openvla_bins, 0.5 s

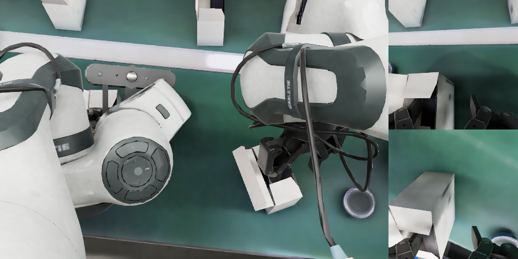R 164 74 794, -4 70 71, 92 -25 29, 72. L -123 -23 819, -18 -19 96, 98 7 20, 72. Camera 852, 0 -28 -96

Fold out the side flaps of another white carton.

131 130 115 128 128 128 205 127 122 118 128 128 128 206
